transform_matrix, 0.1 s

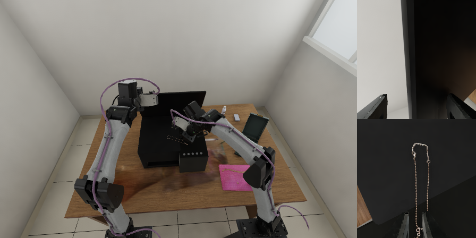R 384 39 239, 24 48 -84, 90 -44 0, 11. L 512 239 425, 92 1 -40, -40 0 -92, 49. Camera -80 76 898, 67 -3 -74, -6 -100 -1
right matrix: 0.371 0.898 0.235 0.384 0.756 -0.440 0.484 0.039 0.538 -0.002 -0.843 0.239; gripper: 0.011
left matrix: 0.005 -0.395 0.919 0.512 -1.000 0.002 0.006 0.239 -0.004 -0.919 -0.395 0.425; gripper: 0.049

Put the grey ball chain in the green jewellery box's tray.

right matrix: 0.400 0.887 0.232 0.387 0.764 -0.463 0.449 0.038 0.506 -0.002 -0.863 0.218
left matrix: -0.003 -0.392 0.920 0.511 -1.000 0.000 -0.003 0.238 0.001 -0.920 -0.392 0.427; gripper: 0.048
